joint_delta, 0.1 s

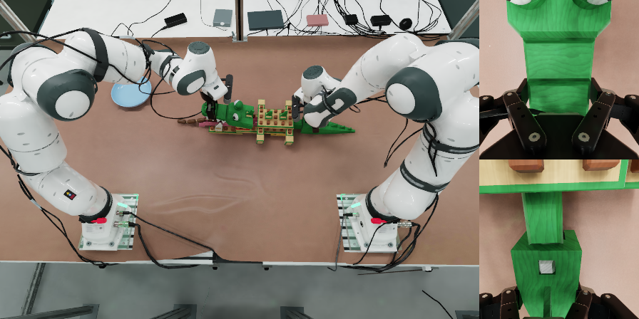R joints 46 14 -17 -144 -17 148 -40, 390 -352 29, -2 -24 -97, 100 -10 1, 59. L joints -32 20 -12 -119 3 140 46, 418 106 108, -1 -5 -100, -100 6 1, 75. Camera -268 -27 1087, 42 2 -91, 0 -100 -2

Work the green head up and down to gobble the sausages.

R490475479475464494480459 L500500500500500500500460
